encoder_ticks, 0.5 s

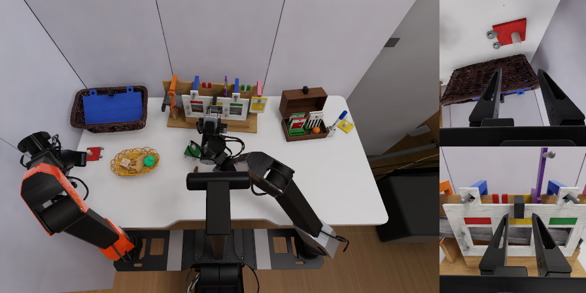R joints 55 133 -74 -78 -60 -16, 421 13 197, 98 -10 15, -10 -100 -1, 28. L joints 40 91 -54 15 -18 -141, 296 510 95, 61 14 -78, 1 98 19, 46. Camera -113 -1 855, 50 -1 -87, -1 -100 0
2679,3562,1204,1155,1371,1862,28,2503,3084,1435,2224,1842,443,46

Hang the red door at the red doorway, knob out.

2679,3562,1204,1155,1371,1862,28,2499,3170,1427,2190,1832,352,46
